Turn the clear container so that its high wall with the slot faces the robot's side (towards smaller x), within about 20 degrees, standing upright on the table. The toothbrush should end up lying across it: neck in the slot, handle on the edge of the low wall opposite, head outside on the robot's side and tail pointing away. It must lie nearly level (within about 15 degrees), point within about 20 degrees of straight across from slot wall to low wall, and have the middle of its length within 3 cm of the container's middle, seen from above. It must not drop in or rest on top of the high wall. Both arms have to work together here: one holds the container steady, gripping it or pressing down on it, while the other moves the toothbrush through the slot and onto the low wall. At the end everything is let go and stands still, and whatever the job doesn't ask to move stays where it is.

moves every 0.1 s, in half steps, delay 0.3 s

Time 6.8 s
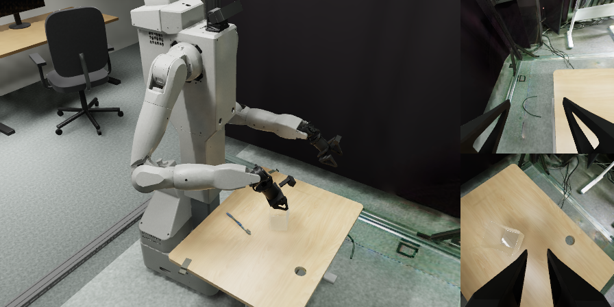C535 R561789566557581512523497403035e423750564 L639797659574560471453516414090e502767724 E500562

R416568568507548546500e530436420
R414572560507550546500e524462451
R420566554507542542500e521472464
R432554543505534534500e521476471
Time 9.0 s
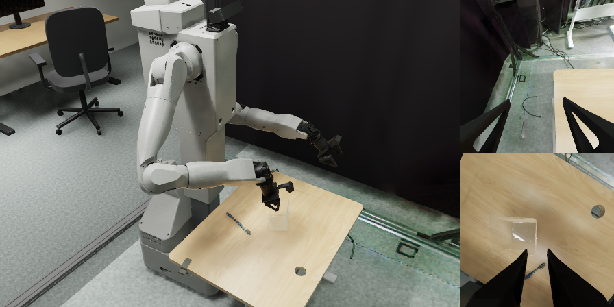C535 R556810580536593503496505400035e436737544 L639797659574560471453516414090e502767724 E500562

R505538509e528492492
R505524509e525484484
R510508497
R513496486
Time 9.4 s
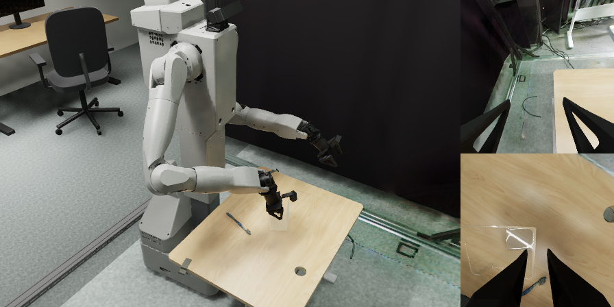C535 R559818581537593503496505400035e441737544 L639797659574560471453516414090e502767724 E500562

R502500495
R498504501
R495506503
R496506502
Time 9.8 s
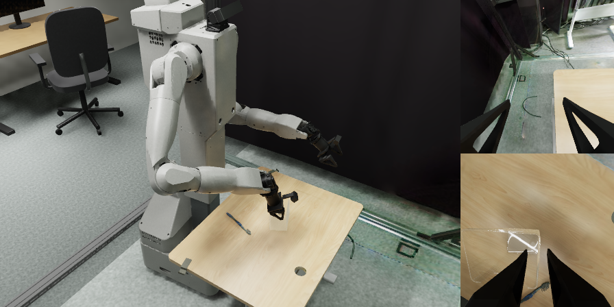C535 R561818581537593504496506400035e444736542 L639797659574560471453516413090e502767724 E500562

R496504502
hold
hold
hold
hold
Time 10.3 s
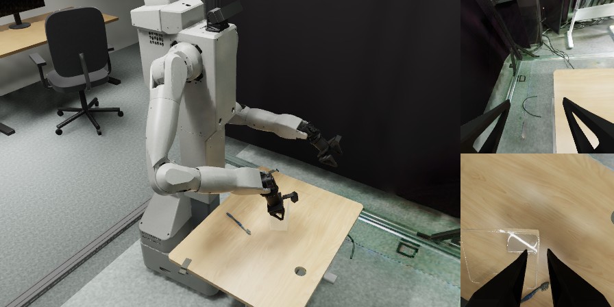C535 R561819581537593504496506400035e444736543 L639797659574560471453516413090e502767724 E500562

R500500500500500500465
R500500500500500500465
R500500500500500500479
hold
hold
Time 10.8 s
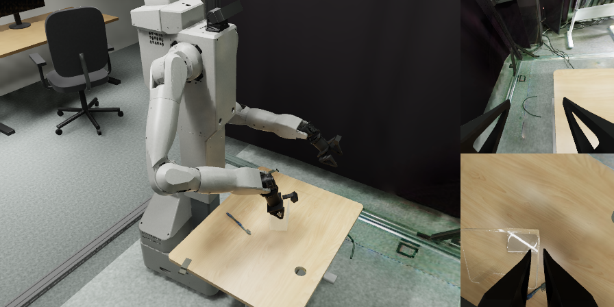C535 R561819581537593504496506400003e444736543 L639797659574560471453516413090e502767724 E500562

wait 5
R505492497500490500498
R512486493498482501498
R525486487498468501498
R540484477499458498498e557442454
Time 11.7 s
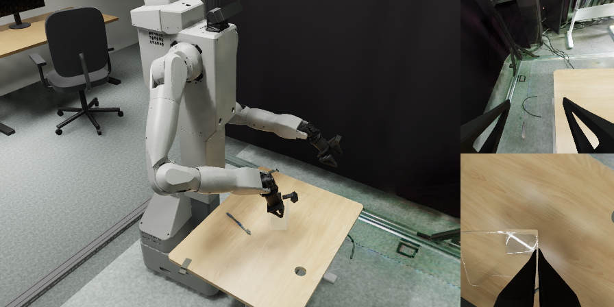C535 R561819581537593504498506400003e445735542 L639797659574560471453516413090e502767724 E500562

R549484469498450496498e574428447
R557484467496438497498e587422451
R563484466496428497498e602420457
R569484468496418497498e611422466
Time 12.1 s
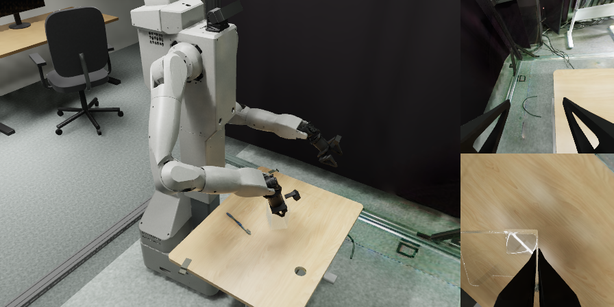C535 R564819581533593515525507403003e452728536 L639797659574560471453516414090e502767724 E500562

R572484468496410497498e617428478
R574484476496404497498e621440492
R571484480495402498498e618452505
R567486480493404499498e613466517
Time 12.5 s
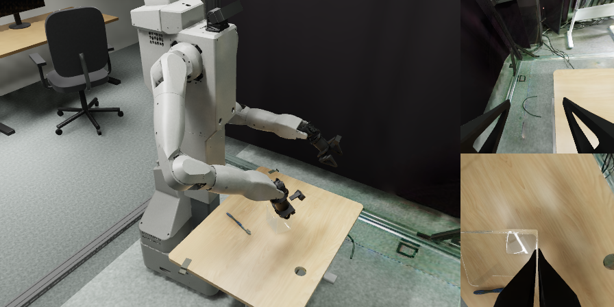C535 R569819579529592524551507414003e462721533 L639797659574560471453516414090e502767724 E500562

R559486487495412498498e600482526
R554486498497422499498e587494535
R546490509499436498498
R534494516502440499498
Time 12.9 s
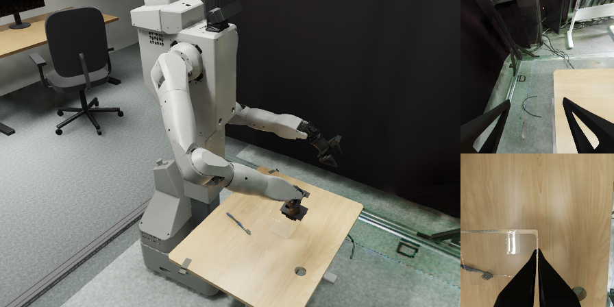C535 R578818576512593536589506455003e478716534 L639797659574560471453516414090e502767724 E500562

R524498515500438500498e554514541
R528494510499440498498e547522545
R526492515503444496498
R506506520501440502498
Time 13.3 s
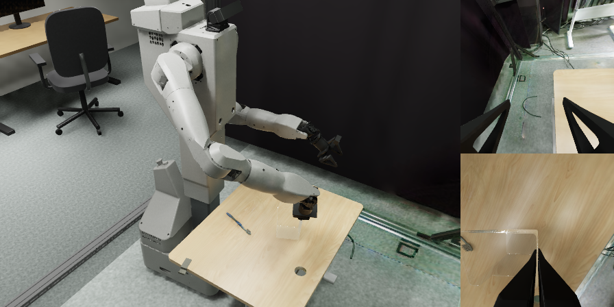C535 R585817577493593536600505505003e493716541 L639797659574560471453516414090e502767724 E500562

R509500513500438500498
R515494510499440498498e537516544
R517488507501440497498e529520541
R506496511502442499498
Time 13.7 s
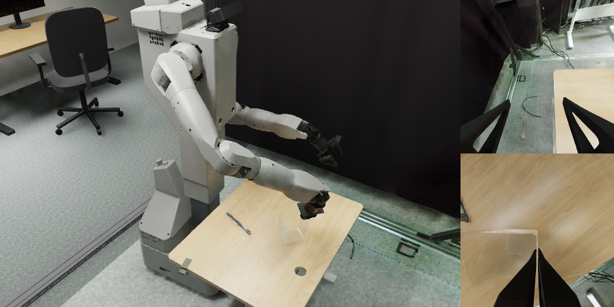C535 R584819579479592533591506541003e500718548 L639797659574560471453516414090e502767724 E500562

R489512508499446503498
R493510504498452501498
R503502501500464500498e510512522
R507498496499472498498e505512518
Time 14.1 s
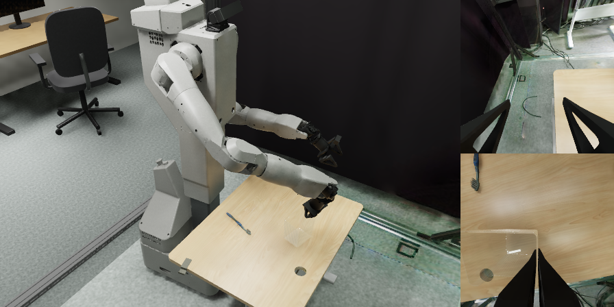C535 R585818580468592521564505577003e506719555 L639797659574560471453516414090e502767724 E500562

R503506501502484499498
R495514503501490502498
R496510502
R500500500500500500498 B500500500
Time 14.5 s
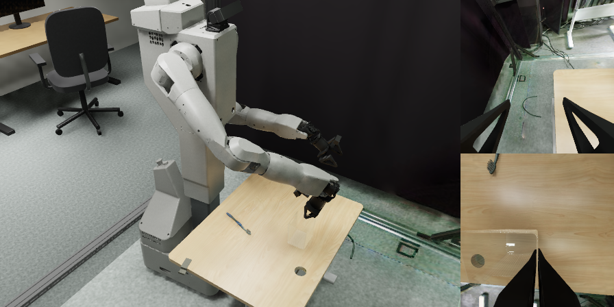C535 R586818579466593515550505586003e508720557 L639797659574560471453516414090e502767724 E500562

R500500500500500500497
R501500506
R501502506
hold
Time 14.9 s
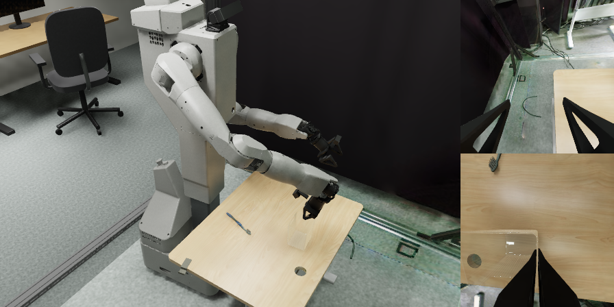C535 R586819580465593515549504587003e510718557 L639797659574560471453516414090e502767724 E500562

Re493512504
Re492512502
R496502502
R497502499
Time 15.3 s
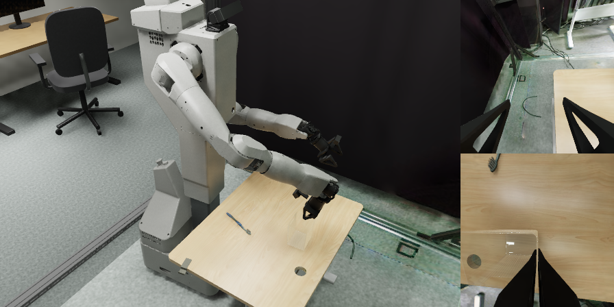C535 R587819580466593516550503587003e510718557 L639797659574560471453516414090e502767724 E500562

hold
hold
R498500501500500500536 L500498500500500500460
R497500499500500500536 L500500500500500500460
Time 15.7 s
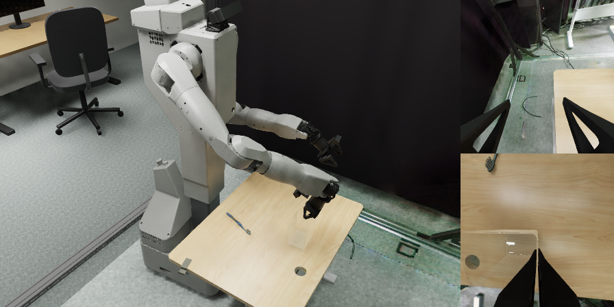C535 R586819580466593517550503587003e509719557 L639797659574560471453516414090e502767724 E500562

R498500501500500500527 L500498500500500500461
R503496501500500500507 L500498500500500500482
R504496500 L500500500
R504496500
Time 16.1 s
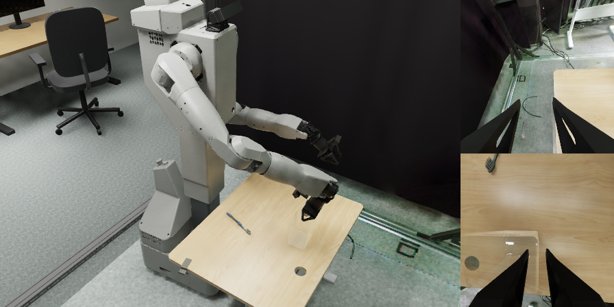C535 R586820581465592516549503587037e509719558 L639797659574560471453516414037e502767724 E500562

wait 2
R504490498 L495500491504510498500
R505482497 L490498481505518497500
R512468496 L484500470512532496500
R517454493e496494488 L481498465515542494500
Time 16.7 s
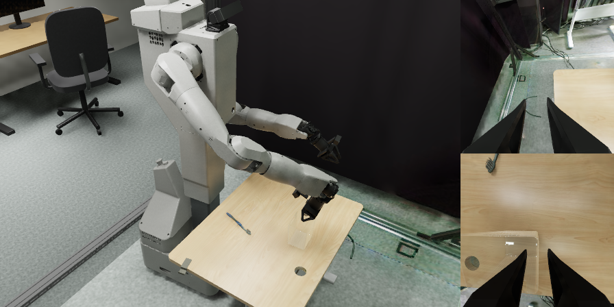C535 R586819581465592516549504587037e509719557 L639797657573561469450517415035e504767727 E500562

R521444489e494488485 L480496459519550492500
R516444491 L485492458519554490500
R504448491 L485490456519556490500
R506442490 L484492454519556490500
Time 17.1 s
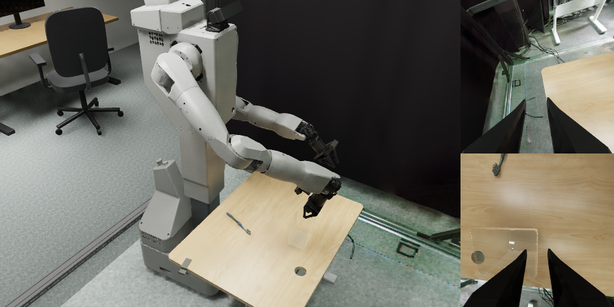C535 R589811580466592517549503587037e509717556 L633799649564563455430524433035e510764736 E500562

R485460490504506503500 L485494456519556490500
R465482489507510505500 L487490455519556490500
R445504486509512509500 L489488454519554490500
R433524486508510511500 L492486452519554490500
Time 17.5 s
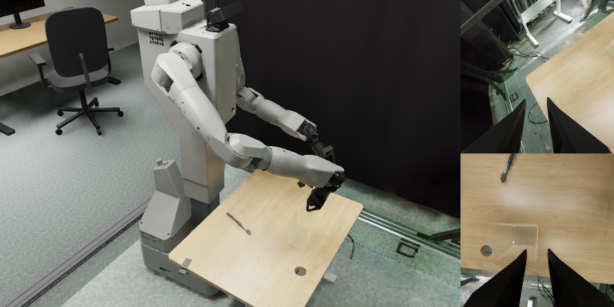C535 R589801579465592518549502587037e508714551 L626799637546566440411534470035e526758747 E500562

R432528491509510513500 L491488448518556491500
R434526495508510511500 L490488447518556491500
R436522496508512511500 L491486446517554489500
R434522492510512510500 L489484445517554489500
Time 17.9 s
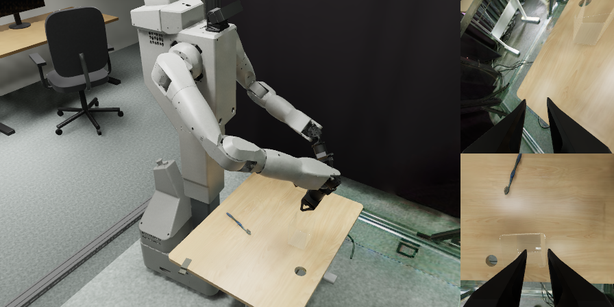C535 R580802577461588526556500583037e501714546 L619799626523573435409540512035e542751748 E500562

R434524492510512510500 L487486441516554492500
R433524493508510511500 L486486440516556492500
R434524495508510511500 L483486434516556492500
R436522495510510510500 L479484432516556492500
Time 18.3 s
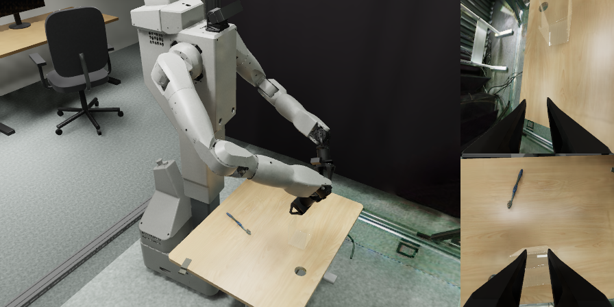C535 R567806576457583536562498578037e493716541 L613799616500581442427540556035e557744738 E500562

R435522494510512510500 L479486432516556492500
R434522492508512511500 L478486430514556492500
R433524493508512511500 L478486430514556492500
R434522495508510511500 L477486431516556492500
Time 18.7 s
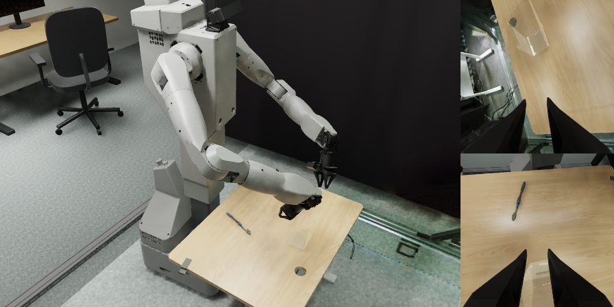C535 R557809575455578543567497574037e486717538 L608799606484588454454534582035e565740725 E500562

R434522495508510511500 L474488430516556492500
R436522495510512510500 L473488428515556494500
R436522495510512510500 L473488428515556494500
R434522495511510512500 L473488428517556493500
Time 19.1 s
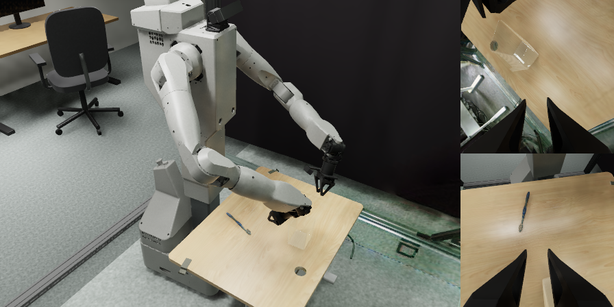C535 R546813574453573550572498569037e478719536 L603799595474593474491524597035e571735706 E500562

R441520495508510511500 L473488433514550492500
R448518496507508510500 L474488439512546493500
R460514497506506506500 L480490454509536495500e503456426
R467512497505506504500e473510501 L487494466507526496500e507456442
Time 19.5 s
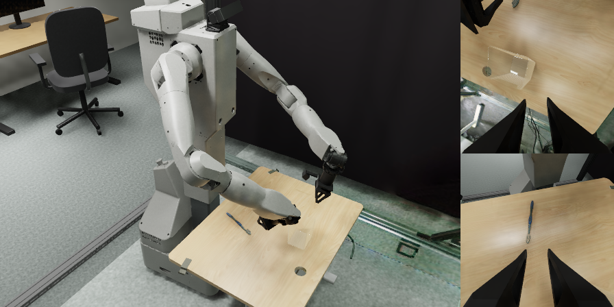C535 R535816574453566559577499563037e471720534 L598799584472596496529512595035e572729686 E500562

R476508497503504505500 L500488475505516497500
R479506500 L507488483504510498500
R488504502 L502494490502506499500
R496502500 L497498495e509486495
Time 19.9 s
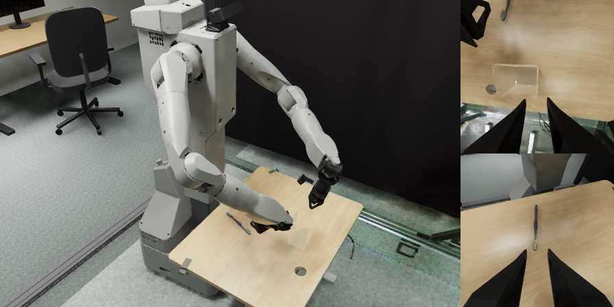C535 R529818573453562563580499560037e467721533 L593799578475596508548506587035e572723674 E500562

Le509490500
L504498500
L508492498
L506496499
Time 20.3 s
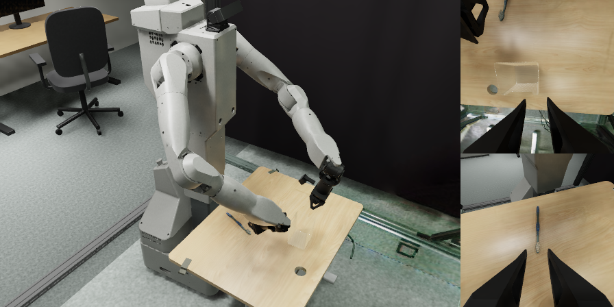C535 R527819573452561563580500560037e466722534 L592799577475596510552505585035e572721671 E500562

hold
hold
hold
hold
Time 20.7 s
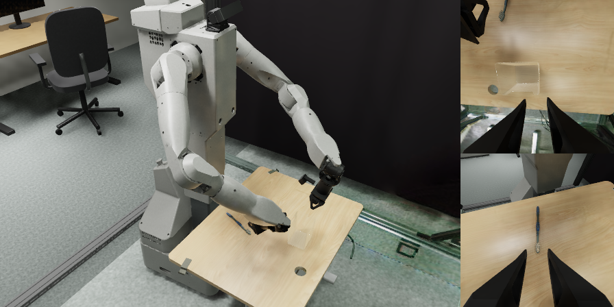C535 R527819573452561563580500560037e466722534 L594798576475596509551505586035e572720670 E500562

hold
R498514508 L496518505
R494530514 L491536509
R490554524 L484564513500498500500
R480574535 L474588519
R480570538 L472584515e481516490
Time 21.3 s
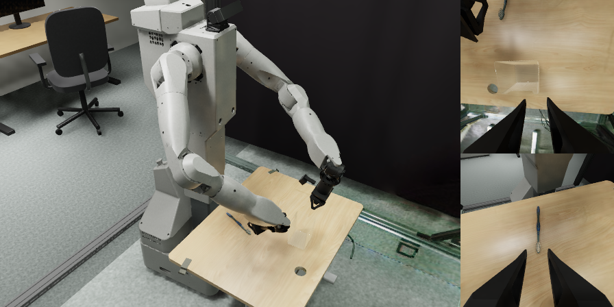C535 R527821572453562563580501559037e466723535 L595799576476597508551505586035e571721670 E500562

R480558531 L472570508e484508483
R490538519e498532526 L487540498
R495528512e496526522 L497520490
R500516509 L494514494
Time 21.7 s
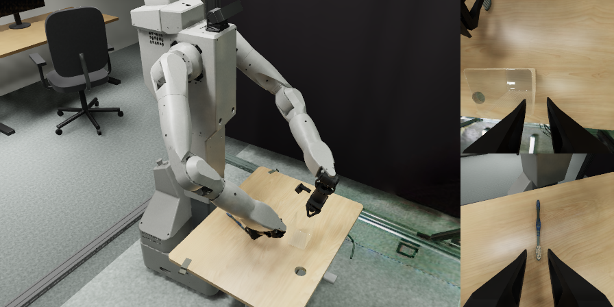C535 R523834578452561563580501560037e467729539 L590817581475596510550504587035e568725670 E500562

R495514507 L492512498
R502506504 L492506498
R503502501 L493504499e504494498
R501502502 L493504499e505492497
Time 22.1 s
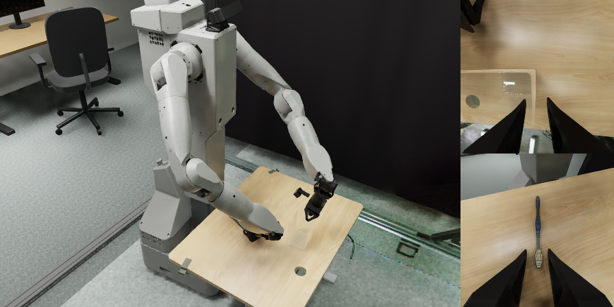C535 R523837579453561563580501560037e466732542 L591819579476597508549505587035e567725668 E500562

L496500497
L500496496
hold
hold
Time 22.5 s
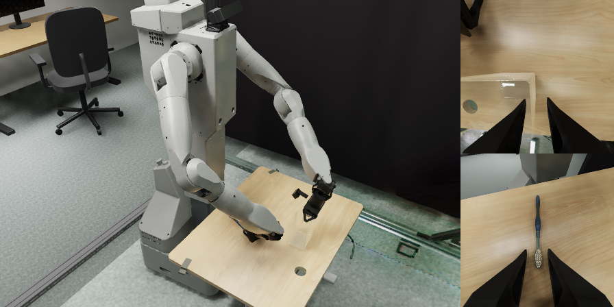C535 R523837579453562563580501560037e467732542 L589821580475596509550504586035e567725668 E500562

hold
hold
hold
R500500500500500500463 L500500500500498500465
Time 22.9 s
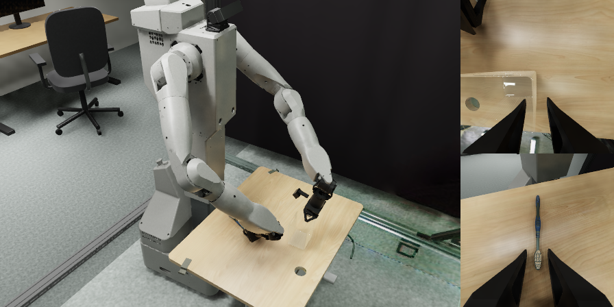C535 R523837580452561563580501560037e467733543 L590820580475597509550505586035e567724667 E500562

R500500500500500500463 L500500500500498500465
R500500500500500500477 L501500502500500500479
R500500500500500500490
R500500500500500500490
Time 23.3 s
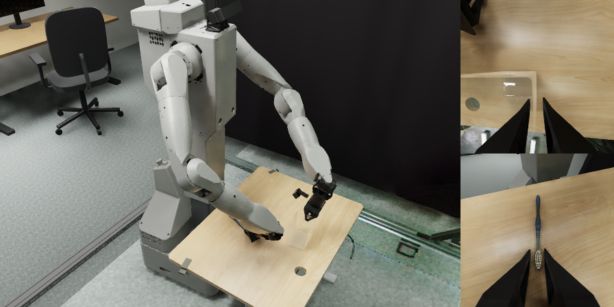C535 R522838580452562563580501560011e467733543 L590820580475596509550505587002e567724667 E500562

R500500500500500500490
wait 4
R501480502500502500490
R501462502500504500490
R506452508502524499490
R507454501500542500490
R504456498500554500490
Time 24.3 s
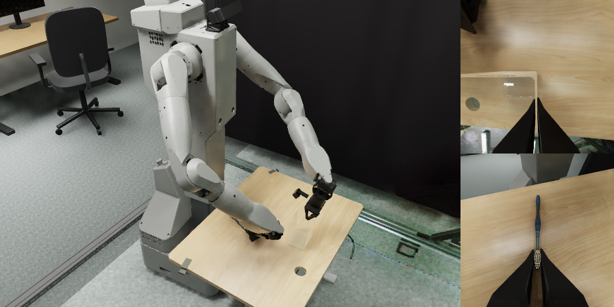C535 R522834583453561564581500559011e463731540 L589820580475596509550505587003e567724667 E500562

R495460503501556502490
R490464512501558502490
R490466512499558503490
R494466510501558502490e406476485
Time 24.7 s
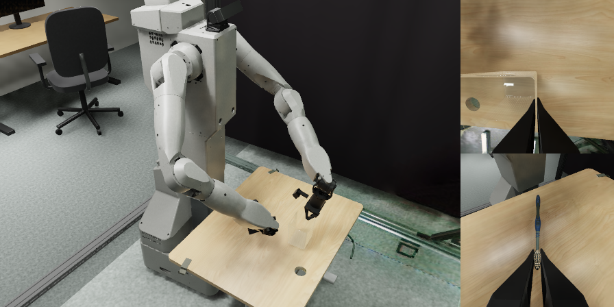C535 R527826583477562575595499530011e453726535 L589820580475596509550505587003e567724667 E500562

R496468509501558502490e408476490
R493474513502560504490
R484480517502556504490
R488482516502556504490
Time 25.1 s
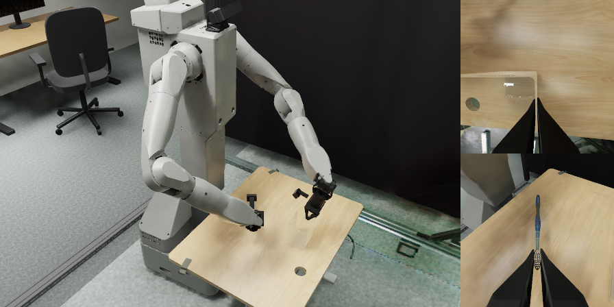C535 R529819585510562578599498488011e437721531 L589820580475596509550505587003e567724667 E500562

R496480514503558501490
R496482514503558501490
R492486515502556504490
R492492518502556504490
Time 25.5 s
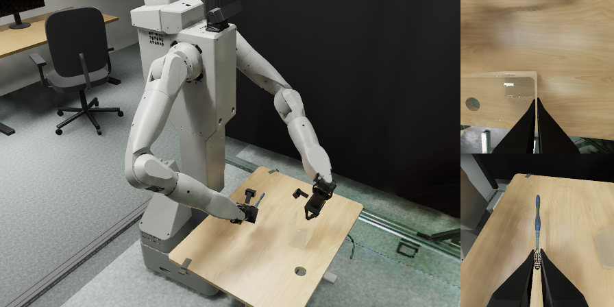C535 R529816588541561568586499449011e423717530 L589820580475596509550505587003e567724667 E500562

R496490518503556501490
R497494520504556503490
R493496522504556503490e464526531
R496498522504556503490e468536538
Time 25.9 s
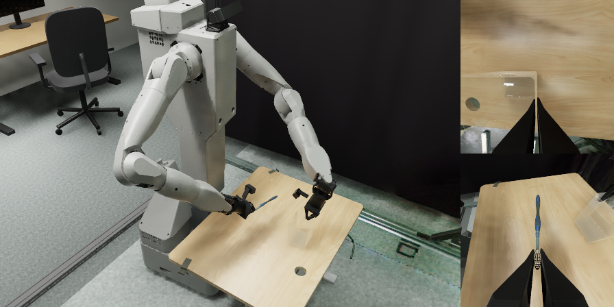C535 R531814589565561545558499418011e414716532 L589820580475596509550505587003e567724668 E500562

R500500525504560503490
R494504540506558503490
R495502541505556502490
R503496530504556500490
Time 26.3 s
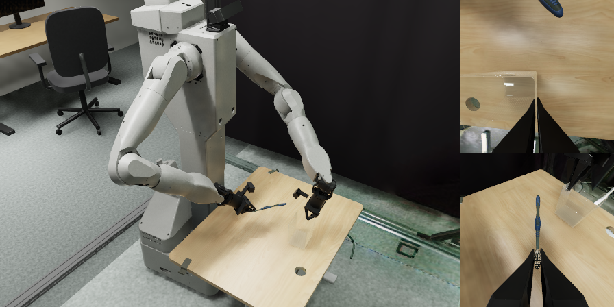C535 R531813588578561514520498402011e409721538 L589820580475596509550505587003e567724668 E500562

R506496528506556499490
R506498528506550499490e488572584
R508498528504542498490e484570593
R498502526504534500490
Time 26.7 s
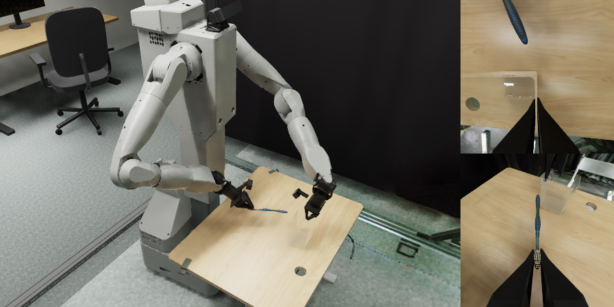C535 R531814592576562480475498403011e406734551 L589820580475596509550505587003e567724668 E500562

R494506531505528502490
R498504517503518501490e483534566
R503500501500514500490e476528565
R500500500500506500490
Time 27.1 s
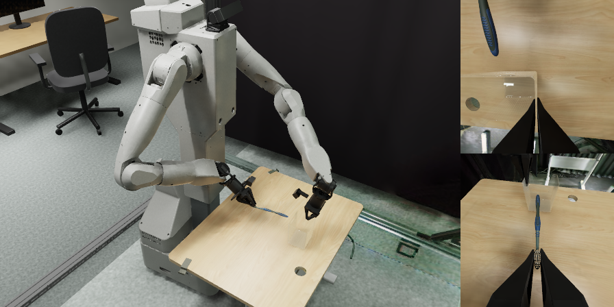C535 R531814597570562466456501410011e405743563 L589820580475596509550505587003e567724668 E500562

R489510517
R493504508
hold
R503498496
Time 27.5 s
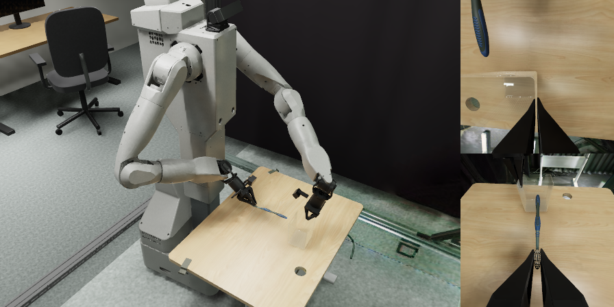C535 R531814597568562461450501414011e402747571 L589820580475596509550505587003e567724668 E500562

R503498496
hold
hold
hold
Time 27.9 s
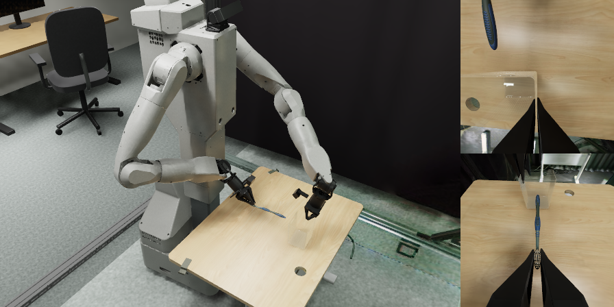C535 R531814597568562461450501413011e402747572 L589820580475596509550505587003e567724668 E500562

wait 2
R508498494
R518498486
R525496482e496516534
R526498481e492520548
R520502491
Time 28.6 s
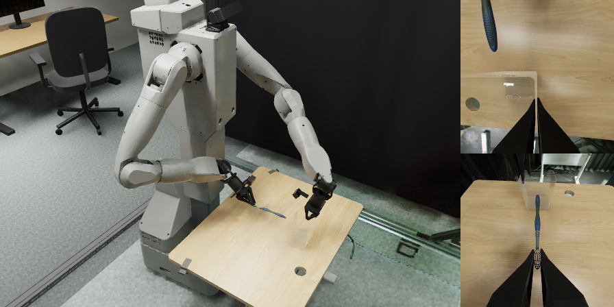C535 R532814596568562461450501413011e402748573 L589820580475596509550505587003e567724668 E500562

R516510509
R525504491e505520538
R533500485e507522546
R540500481
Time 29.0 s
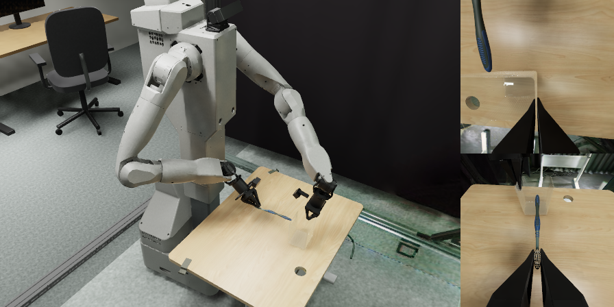C535 R537814592568562461450500413011e403751577 L590820580475597508549505587003e567724668 E500562

R539508497
R551506477e533526532
R567500464e542528536
R566500467
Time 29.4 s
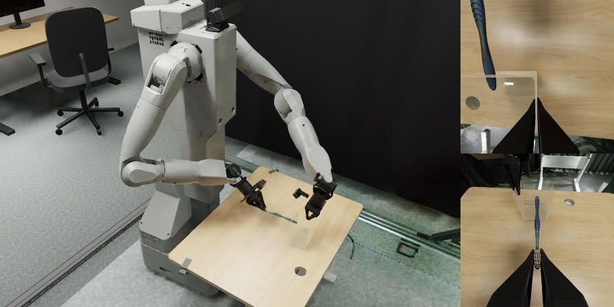C535 R544814588568562461450500413011e406754582 L590820580476597509550504587003e567724668 E500562

R565502481
R561498474502500504490
R558496473506500506490e554520521
R545494478507502510490e545520528
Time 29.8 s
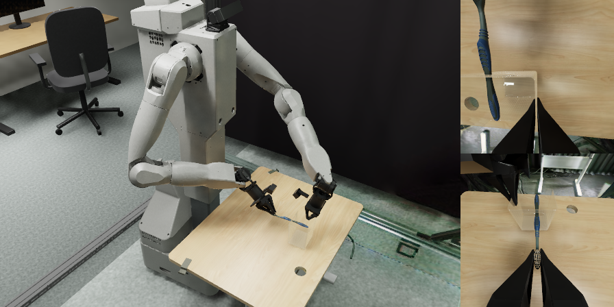C535 R556814581568562461450500413011e414758586 L590820580476597509550505587003e567724668 E500562

R533498489508502511490
R522502507509498513490
R517500498507500510490
R510502497506502511490e522510524
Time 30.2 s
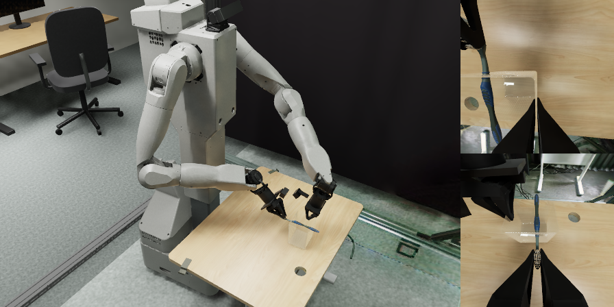C535 R566813576563569465451500413011e424761588 L590820580476597509550505587003e567724668 E500562

R504502500507502512490e518512529
R502502508507500510490
R501502511506500506490
R499502507
